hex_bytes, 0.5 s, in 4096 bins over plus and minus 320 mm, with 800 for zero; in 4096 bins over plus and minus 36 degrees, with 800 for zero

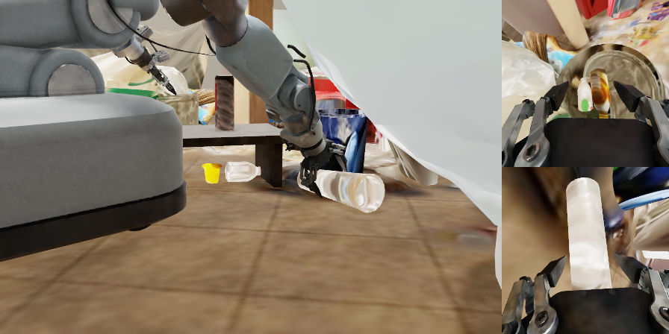R 200 317 1315, 43 77 47, 68 -62 40, 90. L -289 149 2055, 52 69 51, 48 26 -84, 81. Camera 339, 0 21 98, 100 -1 0

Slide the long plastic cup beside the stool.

8017FB80680281E80FB5C800800800800800800303
